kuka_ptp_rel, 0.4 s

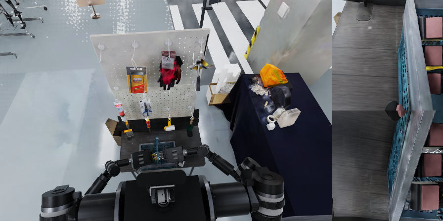R joints 134 -77 -145 -76 -85 -49 91, 397 -99 120, -47 27 -84, 76 60 -24, 10, tips -34 92 154, -20 112 141, -26 131 116, -28 145 87. L joints 62 72 131 89 105 46 82, 392 169 120, -37 -29 -88, -87 45 22, 29, tips -32 -97 152, -25 -130 147, -29 -153 125, -30 -169 97. Camera -95 -6 1571, 56 -4 -83, -8 -100 -1

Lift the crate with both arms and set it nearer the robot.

R: PTP_REL {A1 -0.11, A2 -0.32, A3 -0.28, A4 1.63, A5 1.11, A6 0.23, A7 -1.98}
R: GRIP(8.7)
L: PTP_REL {A1 -0.09, A2 0.10, A3 0.54, A4 -1.49, A5 -1.17, A6 -0.84, A7 1.69}
L: GRIP(27.6)
